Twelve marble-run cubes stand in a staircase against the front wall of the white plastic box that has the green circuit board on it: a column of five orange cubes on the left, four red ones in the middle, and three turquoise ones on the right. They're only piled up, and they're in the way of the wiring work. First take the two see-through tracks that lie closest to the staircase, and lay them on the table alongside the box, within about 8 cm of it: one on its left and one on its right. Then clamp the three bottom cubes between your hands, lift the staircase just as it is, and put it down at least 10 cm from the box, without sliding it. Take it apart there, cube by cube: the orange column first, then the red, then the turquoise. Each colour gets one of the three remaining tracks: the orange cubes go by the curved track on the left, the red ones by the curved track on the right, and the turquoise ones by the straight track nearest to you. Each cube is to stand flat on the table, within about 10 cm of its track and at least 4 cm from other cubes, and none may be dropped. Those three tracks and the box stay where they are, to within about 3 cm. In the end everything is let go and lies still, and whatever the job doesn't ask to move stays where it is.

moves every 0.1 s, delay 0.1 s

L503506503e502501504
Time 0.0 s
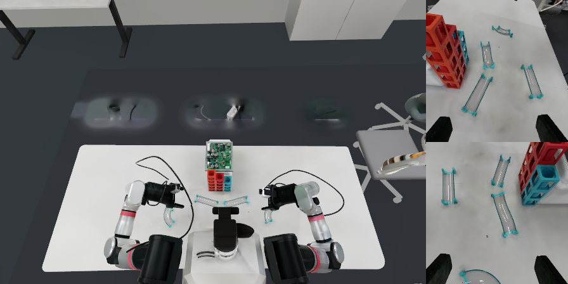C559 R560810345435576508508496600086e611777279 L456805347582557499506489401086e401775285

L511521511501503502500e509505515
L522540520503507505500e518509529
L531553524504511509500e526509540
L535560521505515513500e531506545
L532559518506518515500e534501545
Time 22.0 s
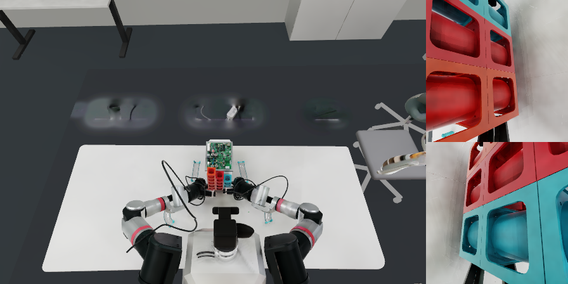C559 R524846381448566554504439579016e599772311 L485847380554566551492565424000e411767314

R491494499 L510494498
R492494499 L510494498
R492494499 L510494498
R491494499 L510494498
R491494499 L510495498
R491494499 L510495498
R491494499 L510495498
R491494499 L510495498
R491494499 L510494498
R491494499 L510494498
R491494499 L510495498
R492494495 L511495494
R493494491 L512495489
R495495487 L514495485
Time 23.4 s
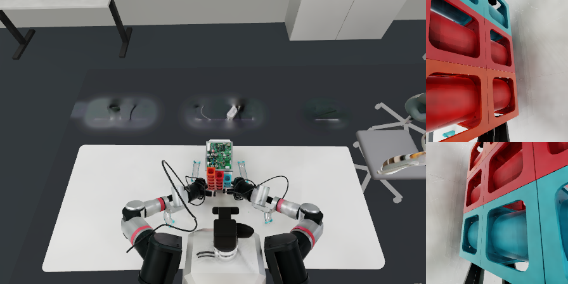C559 R524846380448566554504439579016e600772310 L485847379554566552492565424000e411767314

R495495485 L514494484
R495495485 L514494483
R494494485 L513494483
R494494485 L513494483
R494494485 L513495484e499513482
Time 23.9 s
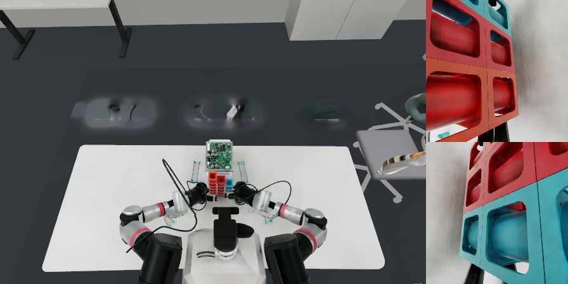C559 R526846373448566554504439579016e603773304 L487847372554567551492565424000e409770309

R495494485 L514495484e499514481
R496495484e504508482 L514495482499501497500
R496495485e503509481 L514494482500502497500
R495495485 L514494484500501497500
R494494485 L513494484e502513481
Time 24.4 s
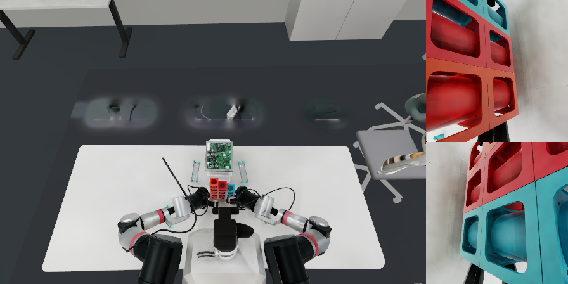C559 R528846366448566554504439579016e606776297 L489847365554567551491565424000e408774301

R495494485 L514494483500501497500e503514479
R495495485 L514494483500501496500
R495494485 L514494483500501497500
R496494485e501507480 L514493483500501497500
R496494485e500508478 L515493483500501497500e505511479
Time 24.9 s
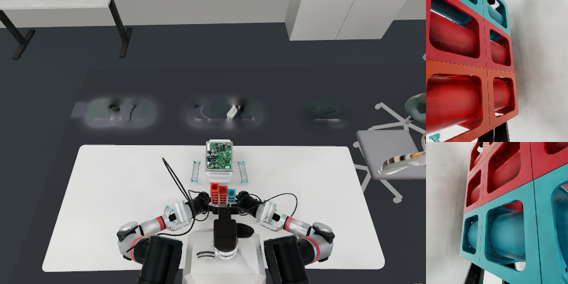C559 R529846359448566554503439579016e608777290 L490847358554567551491565424000e408779293

R495495485 L513494484501501497500e506512477
R495495486 L513494484500500496500
R494496488 L513496486500501497500
R494498490 L513498488500501497500
R493500492e494508485 L511500491500501497500e509510484
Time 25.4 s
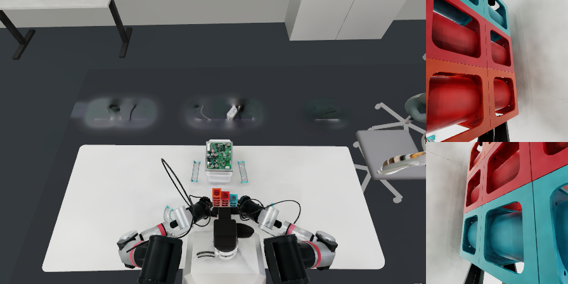C559 R531847352448567554504439579016e609778282 L492848352554567551491565424000e409782285

R492501495e492510486 L510501494501501497500e510510484
R491502497500500503500 L510502496500500496500
R491502499 L510501498500501497500
R491501499501499503500 L510501498500501497500
R492501499501499503500 L510501498501501497500e509507492
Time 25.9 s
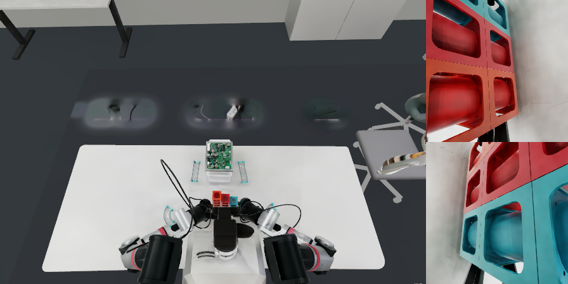C559 R531850351448567554504439579016e607781278 L492852350554567551491564424000e412785281

R491501499 L510501498501501497500e510507491
R491501499e493507495 L509500498500500496500
R494498499e496504495 L505498499500501497500
R498497498500500503500 L502497498
R501496498 L499497498e498499495
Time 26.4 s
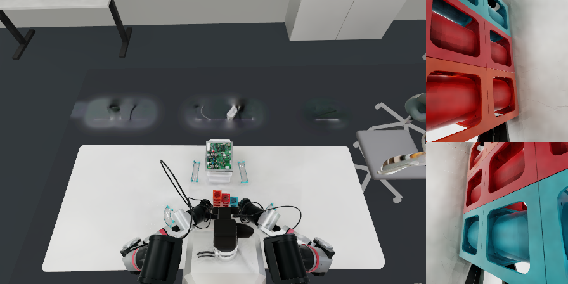C559 R532852351447566554504439579016e606782277 L493854350555566551492565424000e413786279

R505497499 L496497499e498499494
R509498499 L491497499
R512498499 L488497500
R510494499 L488495500
R508490499498500500500 L489493499
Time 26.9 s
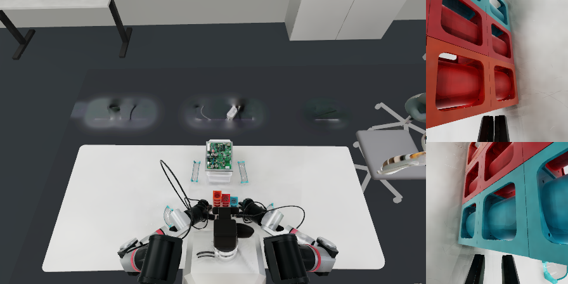C559 R535851351446565554504438578016e609779277 L489852350557565550492565425000e410785278

R507488499494501500513 L489491499499499500514
R506488500491501499513 L489491499499499500507
R505488500487501499518 L490491499498499499508
R506487500485502499512 L490492498496499499500
R506487501485502498516e506484521 L490491499494499500514
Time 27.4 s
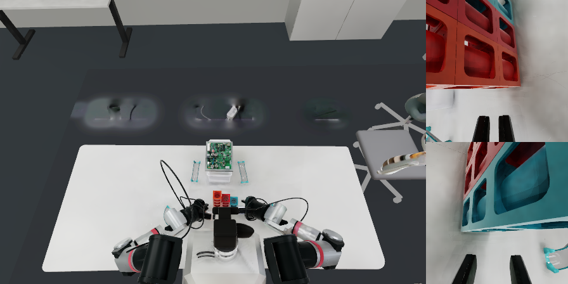C559 R539845350448574543506453588036e614772284 L484848349557566549493563423009e405781279

R505488500485502498510e504486519 L490490500493499500511
R505486501486502499515 L491489500492499499517
R506487501486502499510 L491490500491499499513
R506488500486502498513 L491490501490498499521
R507488501486502498508 L491490501489498499516
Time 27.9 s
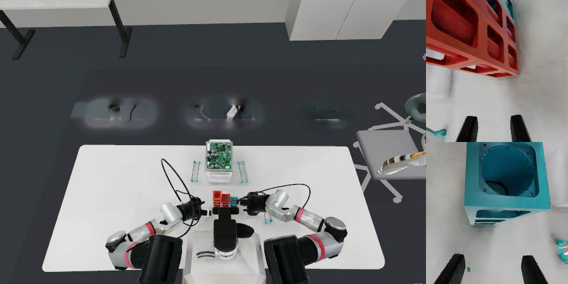C559 R541839349451584523509479597060e617764295 L479844348556572540496551414036e399773285

R506488501487502498505 L492489500488498499525
R507488501488502498500 L492489501486498499518
R506487501492501499500 L494488503485498498512
R507487502496501500500 L494488505485497499500
R507488501 L496488505484497499500e502493516
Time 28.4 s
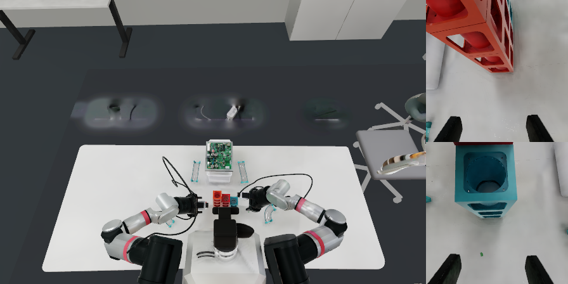C559 R544833349453588506511499599066e616759301 L476838348557579522501526404066e396765294

R506488501 L498488506484497498500
R505487500 L501487508486497498500
R506487500 L502487507488498499500
R504492500 L502492505493499499500
R501497499 L501497503
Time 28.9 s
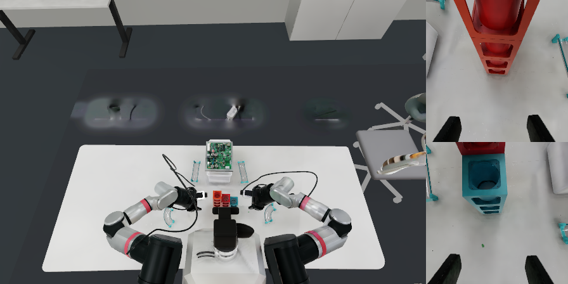C559 R547827349453588506512500599066e618755301 L476833350558581504506500400067e398763302

hold
hold
hold
L514479502500500495500e500500501
L541434504500504483500e503500504
L556398500501508474500e505501507
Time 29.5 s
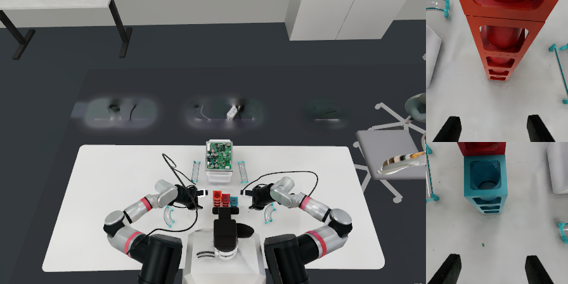C559 R547827349453588506512500599066e619754300 L480825351564577502505498400067e398763303

L541412497503508479500e504500506
L516461497502504491500e501500502
L503493499
hold
hold
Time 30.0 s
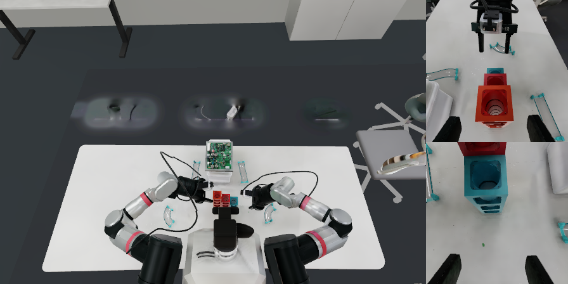C559 R547827349453588506512500599066e619754300 L494799350580561497497500400067e400763305

hold
L503504499
L507507500
L509508501
L509507501
L508508501
L508508501
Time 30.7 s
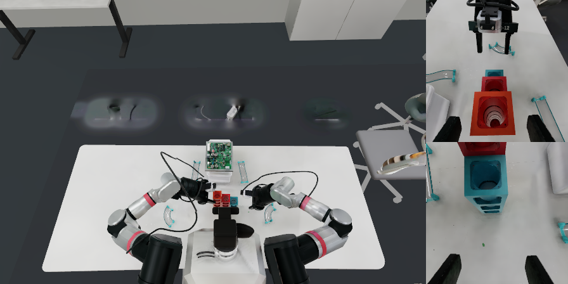C559 R547827349453588506512500599066e619754300 L497802350580560497496500400067e402765306

L508508501
L508507501
L507506501500500500491
L507505501500500500491
L504503501501500500469
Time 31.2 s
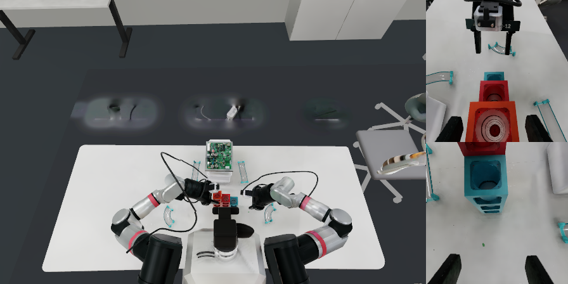C559 R547827349453588506512500599066e619754300 L501806349580560496496499400061e405768307

L501500501501500500473
L500500501500500500485
L500500501500500500488
L500494501500500500488
L500489500500500500488
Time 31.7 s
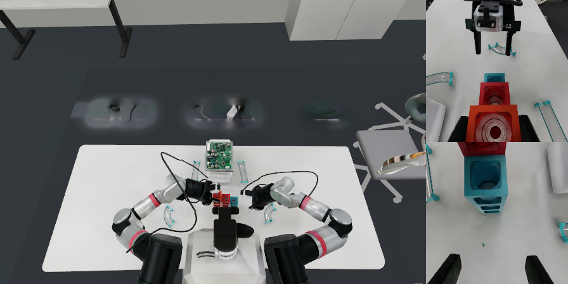C559 R547827349453588506512500599066e619754300 L502806350580560496496499400045e406768307

L500486501
L499486501
L499485501
L500485500
L500491500
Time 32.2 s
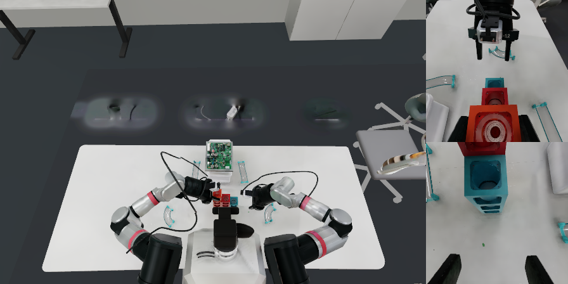C559 R547827349453588506512500599066e619754300 L502800350580560496496499400045e405766309

L500497500
hold
hold
L498500505500498499490e499502497
L493502517501493496490e500508491
L483507533501485492490e500517481
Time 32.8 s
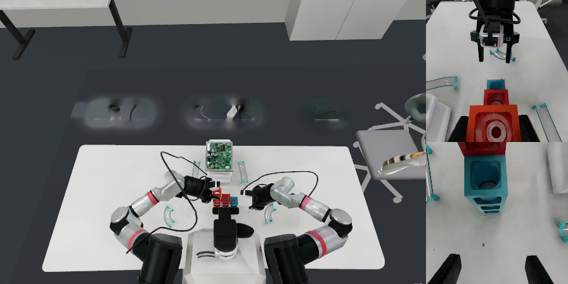C559 R547827349453588506512500599066e619754300 L501798351581559499498500400045e404766307

L467515545500477490490e501524470
L447527551499471491490e502527461
L424540549499466493490e503527454
L400553537498462496490e504524447
L381566517495460499490e505520442
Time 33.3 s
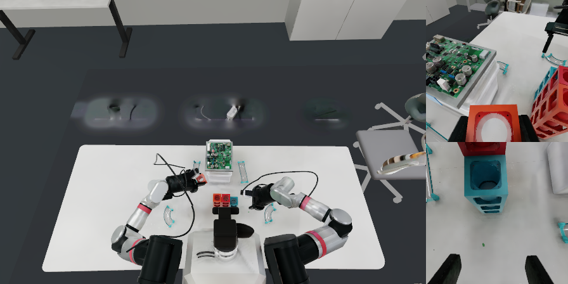C559 R547827349453588506512500599066e619754300 L475810375579547539545500411045e405777290

L372572492493460503490e507514442
L374569469492463506490e507508445
L388560454492469507490e507503452
L414545453493476506490e507501464
L448526467495486504490e505500478
